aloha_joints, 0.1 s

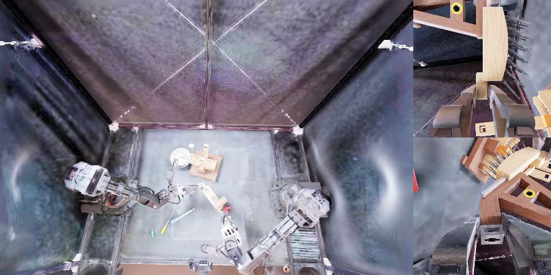R joints 41 17 0 -50 100 15, -104 -95 207, 80 21 -56, 46 38 80, 22. L joints -11 2 50 -43 -59 -57, 26 15 208, 40 -92 -3, 11 7 -99, 15. Camera -165 3 1142, 42 -1 -91, 1 -100 1
[-0.195, 0.039, 0.878, -0.758, -1.035, -0.997, 0.23, 0.714, 0.295, -0.004, -0.876, 1.748, 0.267, 0.34]

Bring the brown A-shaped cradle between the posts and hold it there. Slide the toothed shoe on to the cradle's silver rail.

[-0.198, 0.045, 0.871, -0.762, -1.034, -0.991, 0.00, 0.714, 0.295, -0.004, -0.874, 1.749, 0.267, 0.15]
